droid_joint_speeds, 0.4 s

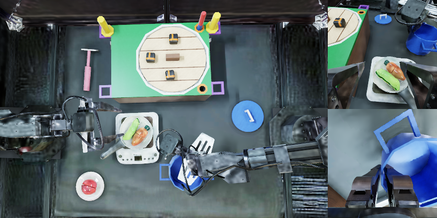R joints 11 11 14 -1 63 41, -76 -89 87, 1 1 -100, -87 49 0, 3. L joints 6 -34 64 0 0 -2, 31 143 171, 7 -87 -50, -99 -10 3, 61. Camera -1 0 851, 11 1 -99, 0 -100 -1

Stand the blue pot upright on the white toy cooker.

[0.01, 0.11, 0.01, -0.03, -0.08, 0.00, 1.00, 0.00, 0.00, 0.00, 0.00, 0.00, 0.00, 0.00]
